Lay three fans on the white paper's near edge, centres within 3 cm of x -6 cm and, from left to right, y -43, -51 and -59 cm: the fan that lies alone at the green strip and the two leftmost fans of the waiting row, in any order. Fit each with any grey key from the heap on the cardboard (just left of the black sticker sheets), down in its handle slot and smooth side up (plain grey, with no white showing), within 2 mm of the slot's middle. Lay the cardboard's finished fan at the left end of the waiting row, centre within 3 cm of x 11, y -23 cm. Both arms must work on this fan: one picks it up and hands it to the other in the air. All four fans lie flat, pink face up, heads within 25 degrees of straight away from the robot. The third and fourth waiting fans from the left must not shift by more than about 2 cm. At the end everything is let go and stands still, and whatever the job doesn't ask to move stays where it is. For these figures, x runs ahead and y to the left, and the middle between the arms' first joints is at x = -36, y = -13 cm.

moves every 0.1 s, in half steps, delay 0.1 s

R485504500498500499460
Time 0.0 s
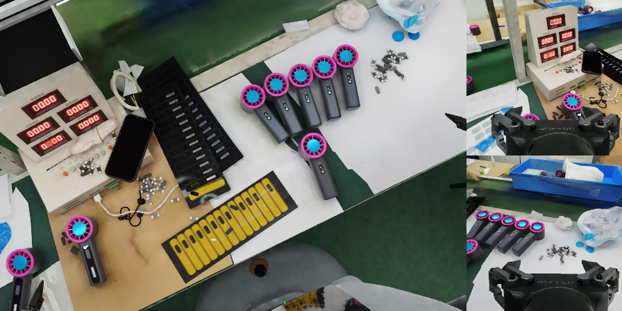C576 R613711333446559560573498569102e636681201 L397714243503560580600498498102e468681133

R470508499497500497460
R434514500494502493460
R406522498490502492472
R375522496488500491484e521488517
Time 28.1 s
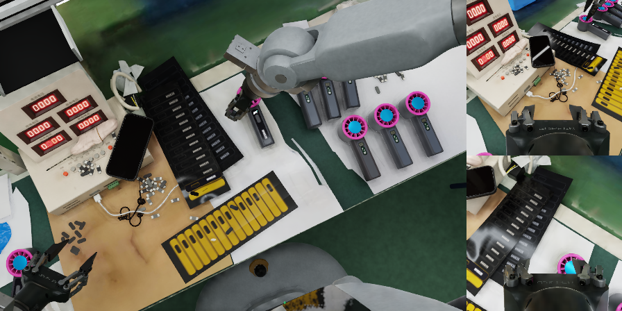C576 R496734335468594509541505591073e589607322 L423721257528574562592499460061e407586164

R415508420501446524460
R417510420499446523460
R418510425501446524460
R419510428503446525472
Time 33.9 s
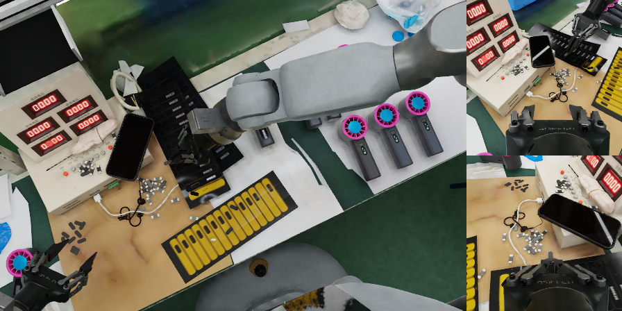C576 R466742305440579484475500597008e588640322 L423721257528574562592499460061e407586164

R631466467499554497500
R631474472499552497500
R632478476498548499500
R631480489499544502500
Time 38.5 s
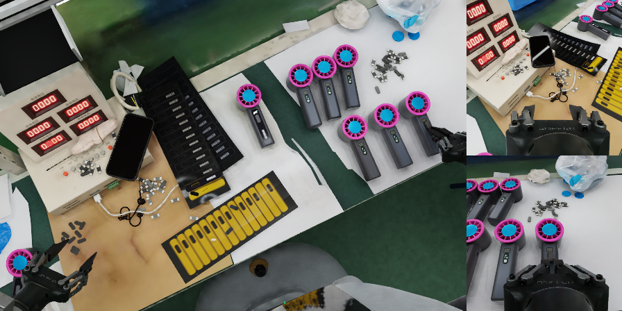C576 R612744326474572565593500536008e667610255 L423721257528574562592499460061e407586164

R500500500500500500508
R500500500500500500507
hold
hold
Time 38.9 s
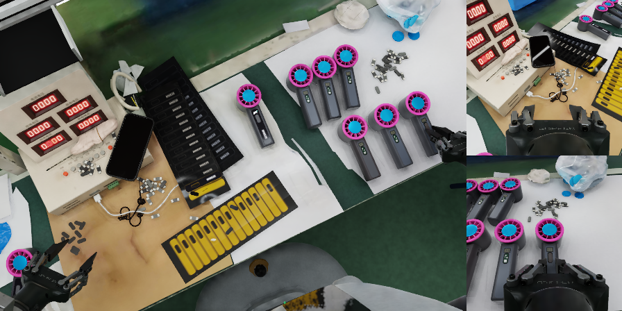C576 R612744326474572565593500536015e667610254 L423721257528574562592499460061e407586164

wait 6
R501486496
R503470493
R469458486501486498500
R433454480500474496500
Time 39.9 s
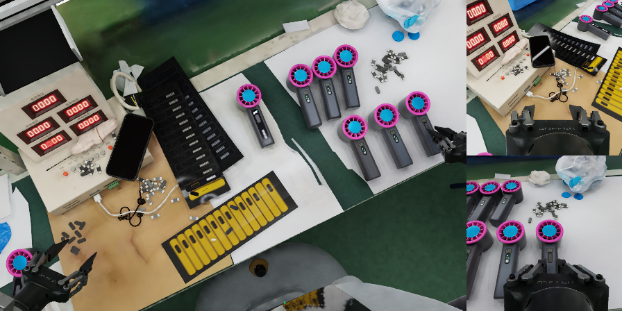C576 R611741324473572564592500538015e667608252 L423721257528574562592499460061e407586164

R393468477497462497500
R369484477497454497500
R356492478498450495500
R354492477496450494500e495540552
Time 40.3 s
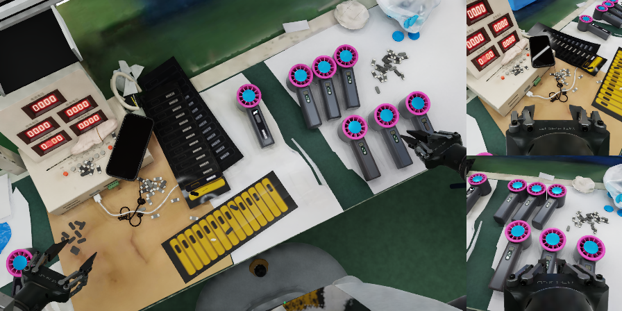C576 R587736319458576550575497566015e667610254 L423721257528574562592499460061e407586164

R354492477495450496500e492548559
R355494476497450497500
R357494476498450495500
R356492478498450495500
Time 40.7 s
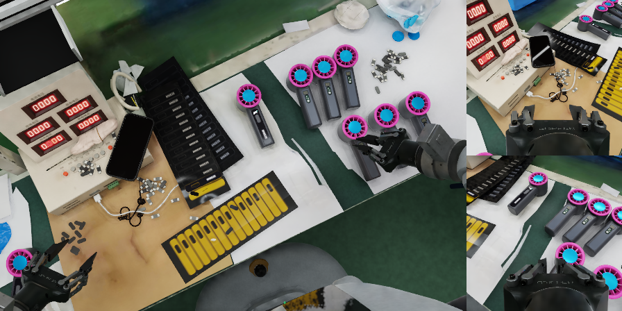C576 R563736314448579533550497586015e664619264 L423721257528574562592499460061e407586164

R353488481497450497500
R356492483497450497500
R357492487499448497500
R359492488499448497500
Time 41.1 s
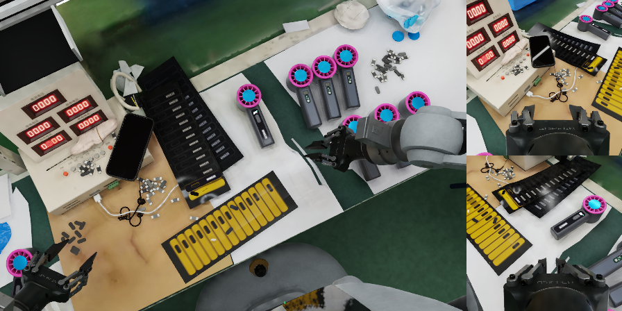C576 R531736307443582506510499600015e652639284 L423721257528574562592499460061e407586164

R358492494499446497500e388576605
R358494494499442497500e369558605
R360496501500440500500
R363496504502438501500
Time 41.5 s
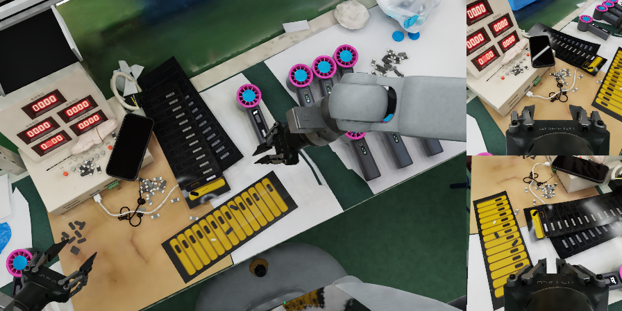C576 R503735304447583481467501594015e627650304 L423721257528574562592499460061e407586164

R370500509502438501500
R371500512502438501500
R375504513502440501500
R371506512502440501500
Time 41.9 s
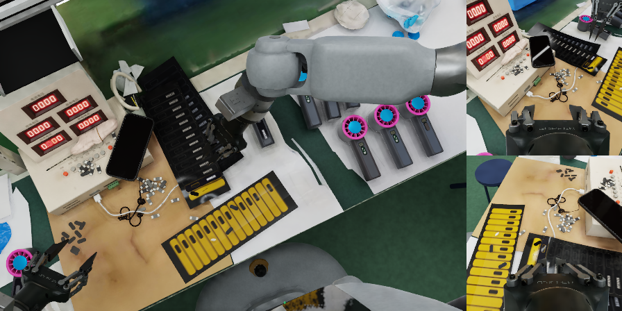C576 R477734303461582458428501569015e593651317 L423721257528574562592499460061e407586164

R394536495500458500500e333526488
R417562481501476498500e374544470
R457562472498492499500
R476540478
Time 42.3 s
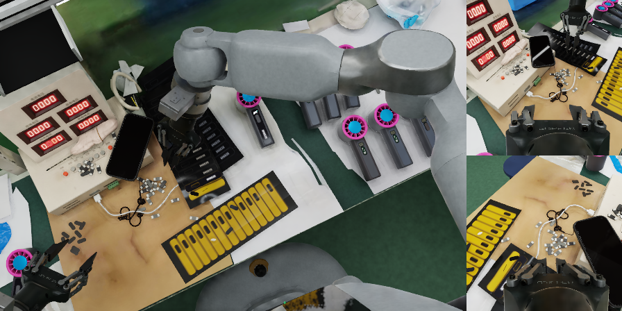C576 R459742299471582450414500551015e566654316 L423721257528574562592499460061e407586164

R495520496
R499508497
hold
hold
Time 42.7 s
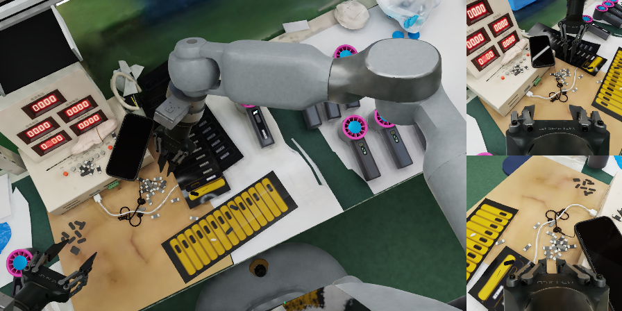C576 R459745299471582451414500551015e563657315 L423721257528574562592499460061e407586164

R497512492
R495522485
R494530478
R494530478498502499500
R494524483
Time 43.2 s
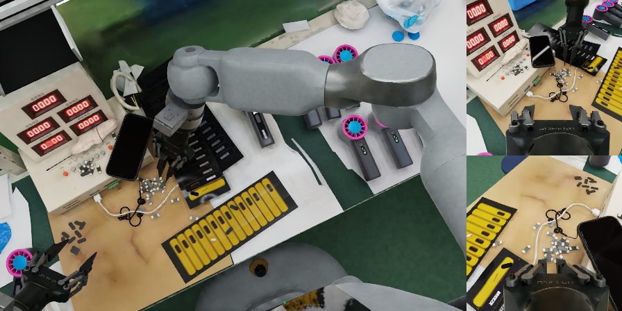C576 R457750295470582451414500552015e562659314 L423721257528574562592499460061e407586164

R496520488
R497510497501500498492
R499504497501500498492
R500502500500500500494e503510497
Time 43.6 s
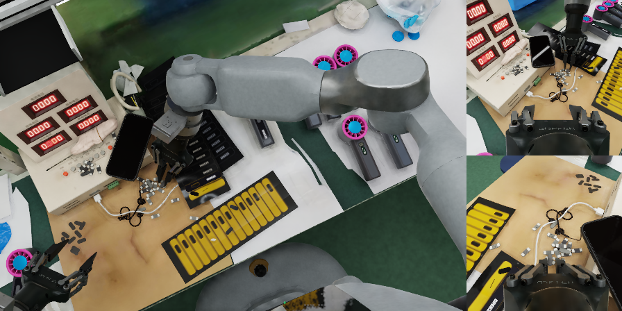C576 R457752294470582450415501552010e561660312 L423721257528574562592499460061e407586164

Re506510496
hold
hold
hold
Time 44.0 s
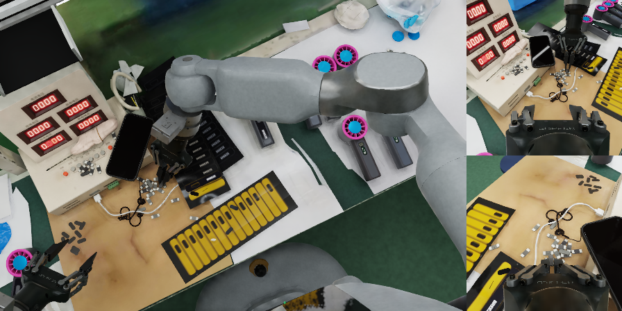C576 R456752293470582450414500552007e561661312 L423721257528574562592499460061e407586164

hold
hold
hold
R506490507
R510478513
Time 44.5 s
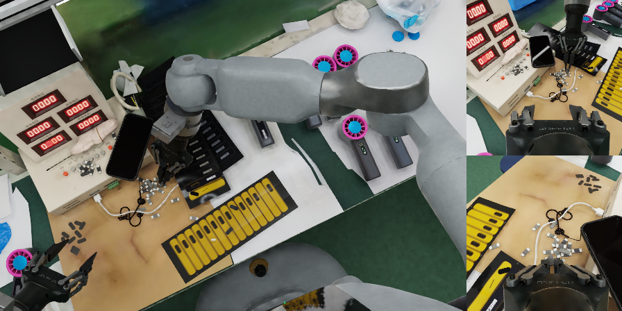C576 R457752294471582450415501552007e563660313 L423721257528574562592499460061e407586164

R521448528502506501500
R532424538502510501500
R557434531501530503500
R571454511499550502500
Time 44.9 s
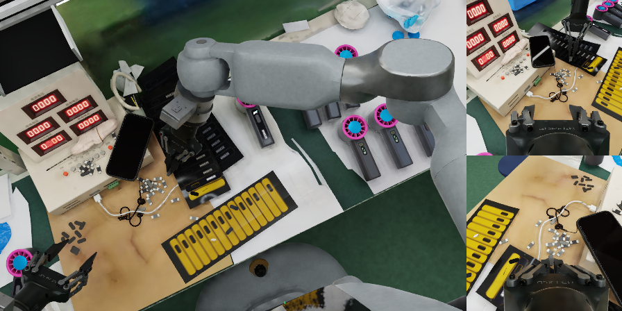C576 R463743300467582454419501559007e573658315 L423721257528574562592499460061e407586164

R587476487497556501500e668534476
R580480476499556504500e657542456
R579482475499556504500
R583482479499556502500
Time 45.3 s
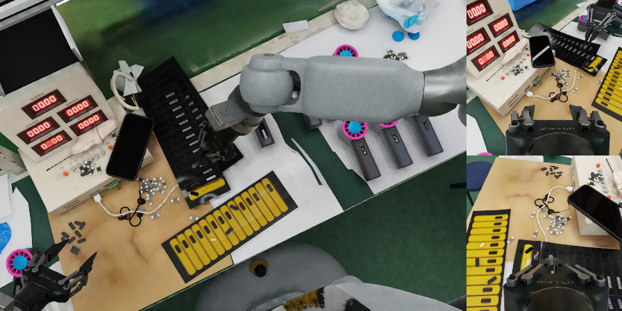C576 R482738302449582475456500590007e607660311 L423721257528574562592499460061e407586164

R591482482499558504500
R605488485502556501500
R618492488502556501500e619450443
R621490487499556502500
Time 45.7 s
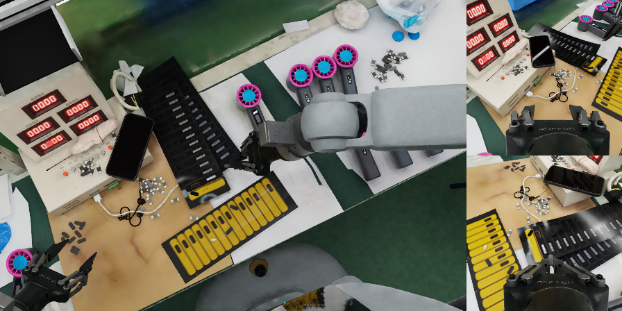C576 R501736302441581500499499600007e632653300 L423721257528574562592499460061e407586164

R628496490499556502500
R628494492501552503500
R631498493499552504500
R632498498499552504500
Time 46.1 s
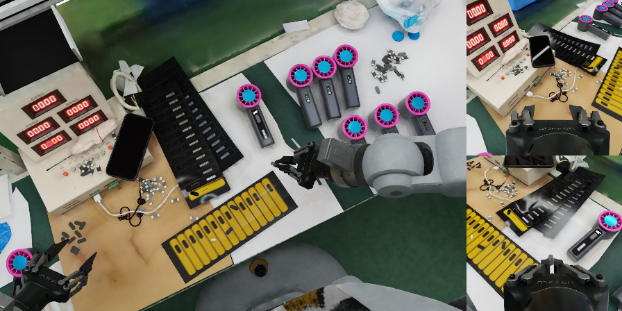C576 R524735302444580522534498594007e650645285 L423721257528574562592499460061e407586164

R634502499499552502500
R633502496499552502500
R633502496497554501500
R634502497497554501500
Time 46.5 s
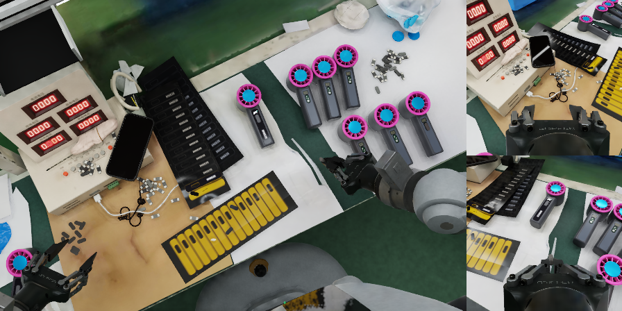C576 R551735304454578543567499574007e662630271 L423721257528574562592499460061e407586164

R633502500499552502500
R635506501500552500500
R612514520500538500500
R589522537498522499500
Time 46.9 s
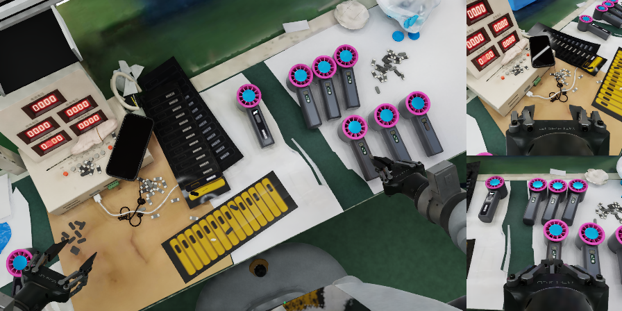C576 R577736306471577557589501545007e665617264 L423721257528574562592499460061e407586164

R558518544501510498500
R532510538e498492506
R509504521e496496509
R504504506
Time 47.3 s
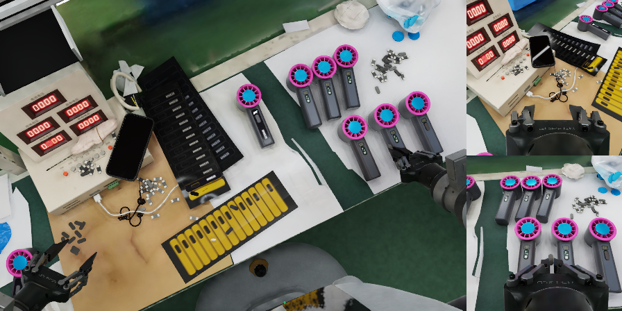C576 R587739312475577558592500539007e665613263 L423721257528574562592499460061e407586164

hold
hold
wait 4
R506504507
R512508513
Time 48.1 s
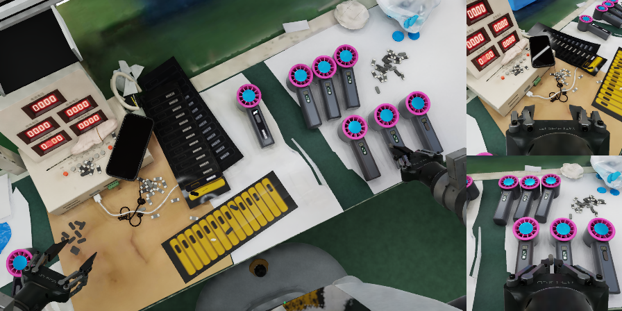C576 R587739313475577558592500539007e665613263 L423721257528574562592499460061e407586164

R521516528
R526520538
R522518532
R515512521
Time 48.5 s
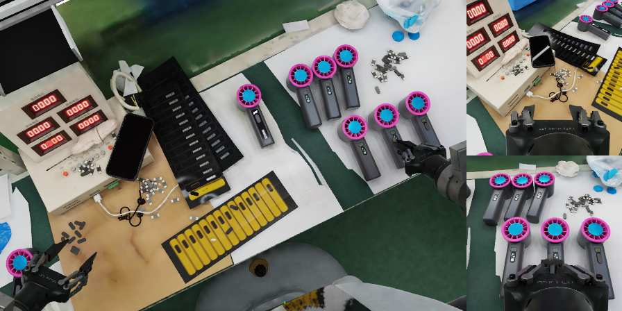C576 R591742318475577558592500538007e665614263 L423721257528574562592499460061e407586164

R505506508
R502502505
hold
hold
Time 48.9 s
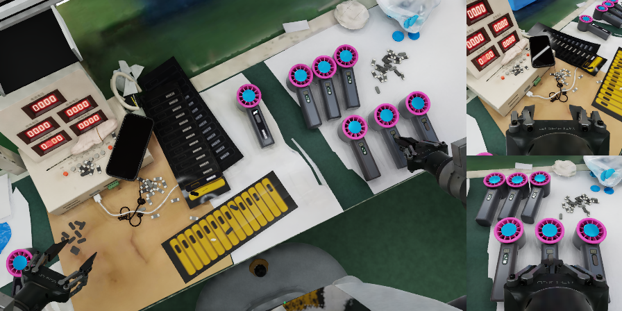C576 R592744319476577558592500538007e665614264 L423721257528574562592499460061e407586164

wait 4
R500500500500500500509
R500500500500500500509
R500500500500500500507
hold
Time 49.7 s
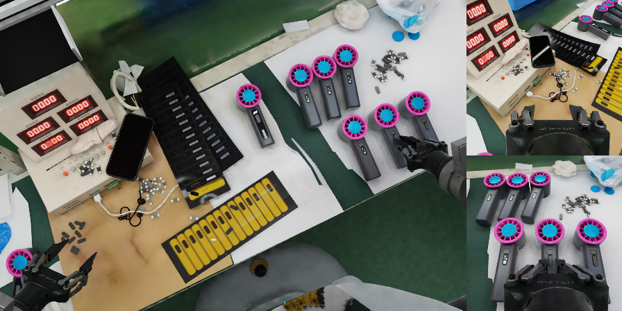C576 R592744320475577558592500539015e665614263 L423721257528574562592499460061e407586164

hold
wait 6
R501486496
R503470493
R469458486498496499500
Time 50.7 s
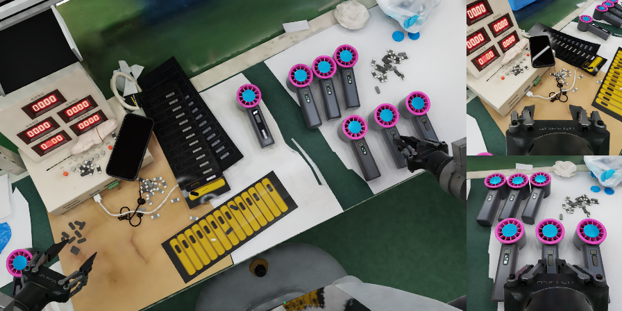C576 R592742319475577558592500539015e665614263 L423721257528574562592499460061e407586164

R433454480498490499500
R386466479497486501500
R362486478496484499500
R345492478497482501500
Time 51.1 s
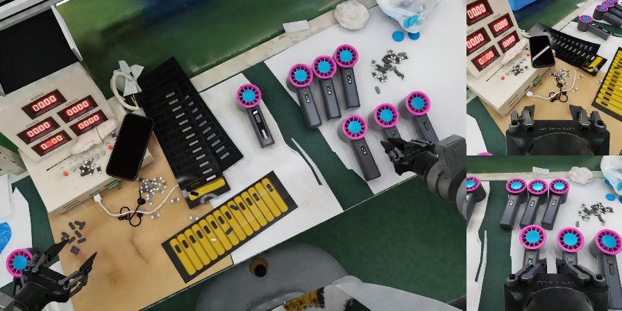C576 R579736315474580555589499545015e664617264 L423721257528574562592499460061e407586164

R346490481497482503500
R351492480495482502500
R352490483497482501500
R353492481497482501500e423652539
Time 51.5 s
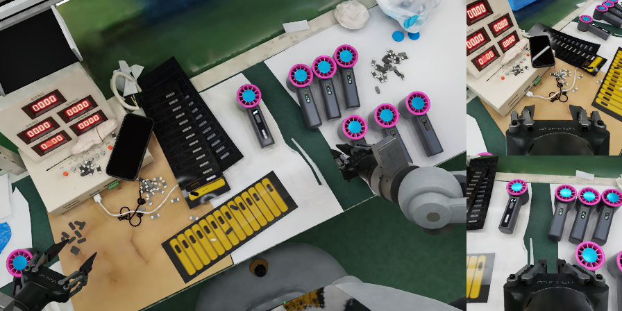C576 R546736310468582548582499557015e655646276 L423721257528574562592499460061e407586164

R355494482497484501500e408650533
R359498475496488500500
R358496473497488501500
R357494470499490502500
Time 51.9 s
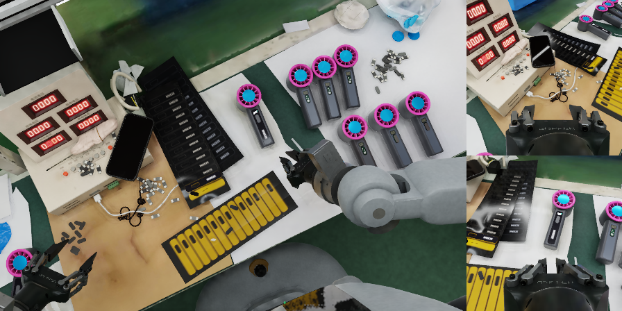C576 R518735306464583542576500565015e634672284 L423721257528574562592499460061e407586164

R361498465500494500500
R361498459
R364500453499496502500e349546529
R366500452e352526526
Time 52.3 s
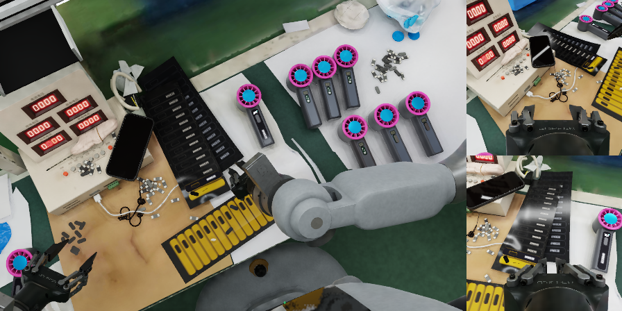C576 R494735299462583541574501567015e609687288 L423721257528574562592499460061e407586164

R369498457504498501500
R367502455
R369508455
R392534486503502499500e383466530
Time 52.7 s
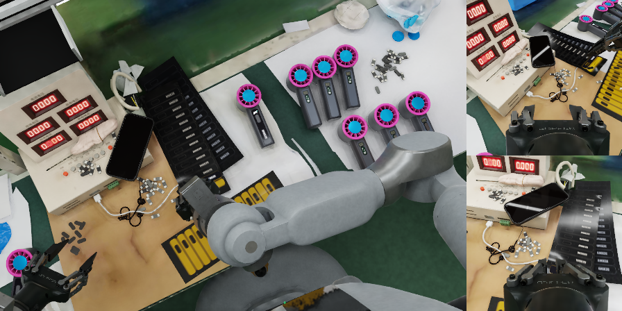C576 R464735288460583540573502568015e578690290 L423721257528574562592499460061e407586164

R414556518e422476513
R456560530
R480544524
R495522513
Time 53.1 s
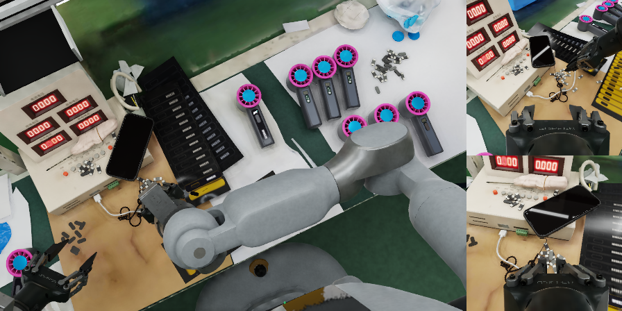C576 R452743290461582541573501568015e565687293 L423721257528574562592499460061e407586164

R500508504
hold
hold
R496510505
R492522510
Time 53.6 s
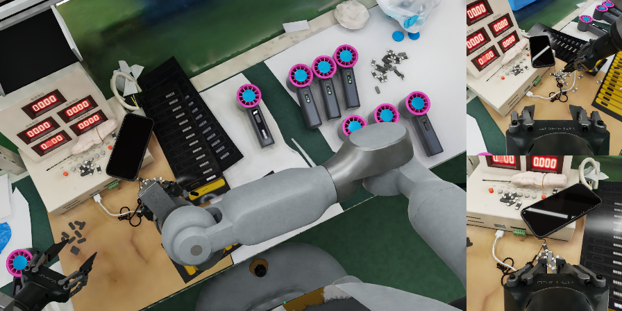C576 R451745291461582542574500568015e564687292 L423721257528574562592499460061e407586164

R491530512
R491530512
R494524510
R496520509
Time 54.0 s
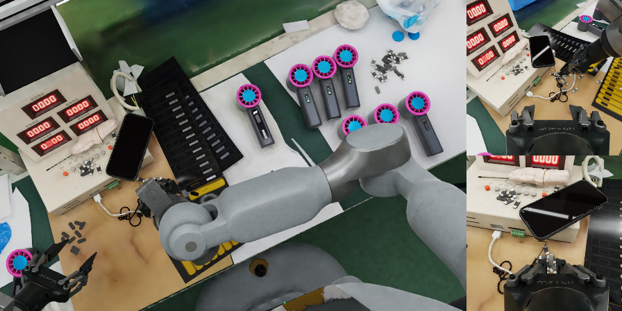C576 R449750294461582542574500568015e563687292 L423721257528574562592499460061e407586164

R499512504500500500492
R500506500500500500492
R501502498500500500494
hold
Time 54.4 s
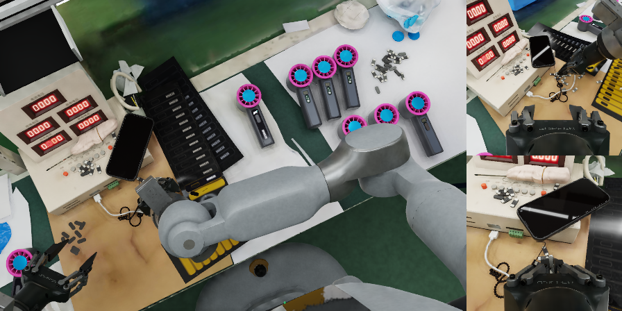C576 R448752295461582542574500568008e563687292 L423721257528574562592499460061e407586164

hold
hold
hold
R505490493
R511480487
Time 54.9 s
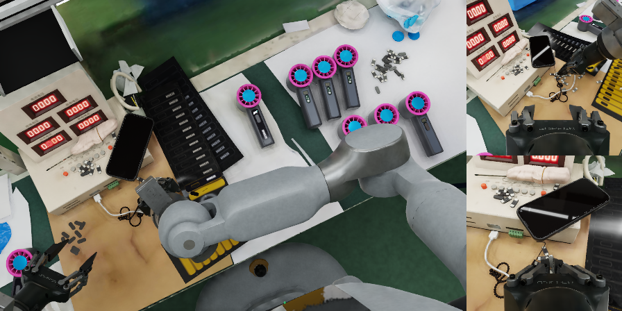C576 R449752294461582542574500568007e564687292 L423721257528574562592499460061e407586164

R528452477
R547434473
R578438487
R605454507
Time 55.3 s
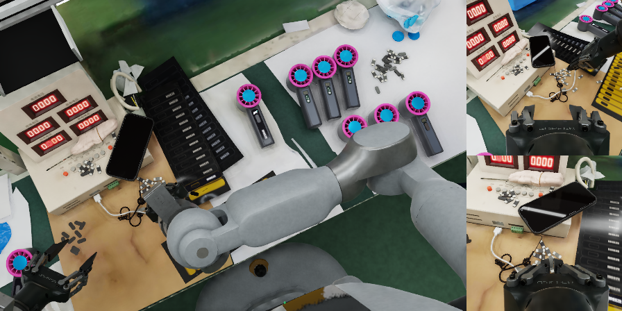C576 R458741290461582542573501568007e572687294 L423721257528574562592499460061e407586164

R627472528
R624478529
R629484527501504503500
R630486525501506503500e637476489
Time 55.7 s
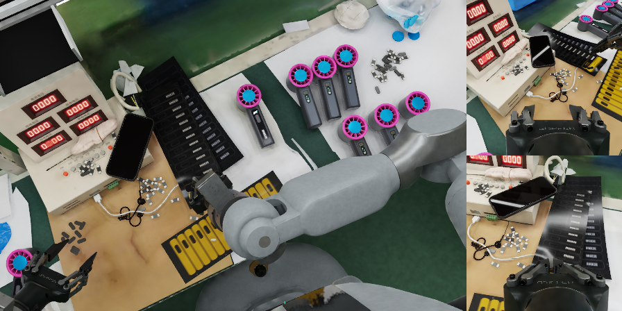C576 R480738295461582543574500567007e592684297 L423721257528574562592499460061e407586164

R630490514500508500500e637476474
R630490512502510501500
R631492506501512503500
R635496501502514501500
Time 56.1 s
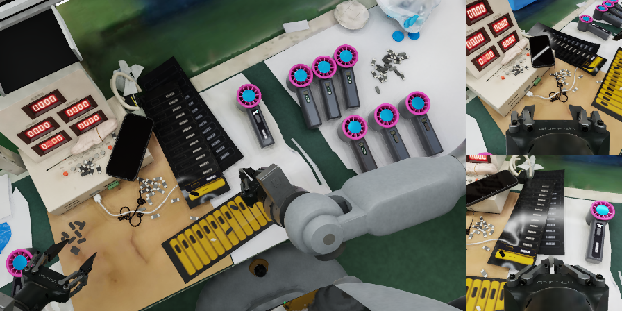C576 R505736299463581546578501562007e618677293 L423721257528574562592499460061e407586164

R634498497502518501500e624448437
R634500492502518501500e618440428
R636502493502518501500
R635500495502518501500
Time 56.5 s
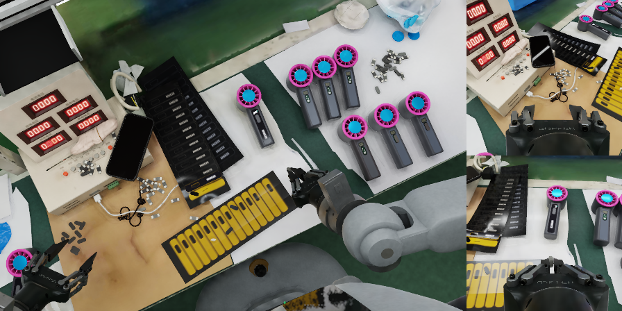C576 R532735299467579552585501552007e642665282 L423721257528574562592499460061e407586164

R635502495503520499500
R637502496503520499500e573382445
R615512515501512498500e553390456
R596518540501508498500
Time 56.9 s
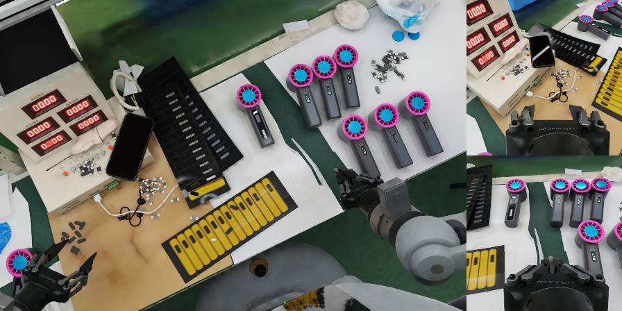C576 R559736299474578557592502540007e659643272 L423721257528574562592499460061e407586164

R561516547
R539512539
R513504522
R508500514
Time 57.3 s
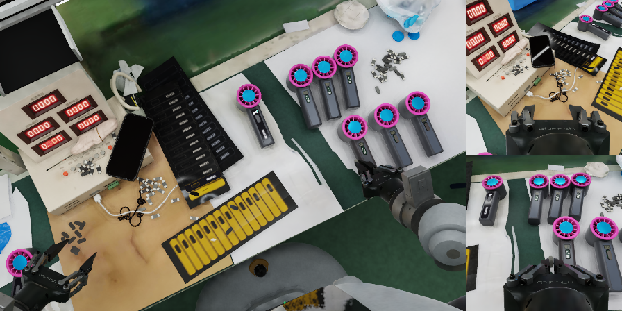C576 R568739305475577558592501538007e662633269 L423721257528574562592499460061e407586164

R502498505
R500498504
R500496504
R500498504
R501498503
hold
